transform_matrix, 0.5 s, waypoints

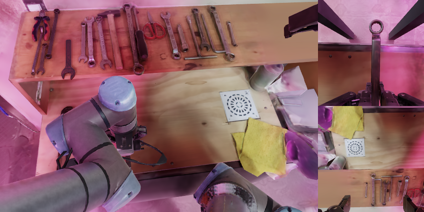R 375 -372 583, 48 1 -87, 2 100 3, 88. L 315 24 192, 0 -1 -100, 0 100 -1, 15. Camera 71 1 902, 45 -13 -88, -14 -99 7
right matrix: -0.875 0.021 0.484 0.375 0.032 0.999 0.014 -0.372 -0.484 0.028 -0.875 0.583; gripper: 0.088
left matrix: -1.000 0.001 0.000 0.315 0.001 1.000 -0.007 0.024 0.000 -0.007 -1.000 0.192; gripper: 0.015

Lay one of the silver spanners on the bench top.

left matrix: -1.000 0.029 -0.003 0.377 0.029 1.000 -0.005 0.000 0.003 -0.005 -1.000 0.047; gripper: 0.000
